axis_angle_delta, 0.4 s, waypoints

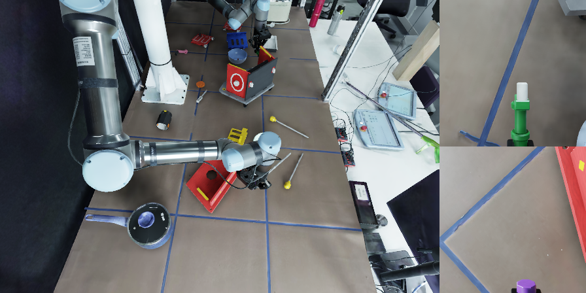R 531 -671 94, -3 -3 -100, -72 69 0, 19. L 562 354 73, 1 -1 -100, -94 -34 -1, 15. Camera 404 -1125 1024, -3 57 -82, 100 7 1

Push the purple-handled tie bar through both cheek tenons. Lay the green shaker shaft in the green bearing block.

right position: -1.1 2.9 1.8; rotation: 0.20 -0.98 0.03 0.7; gripper: 0.0
left position: 0.0 0.0 0.0; rotation: -0.95 0.12 0.29 0.6; gripper: 0.0
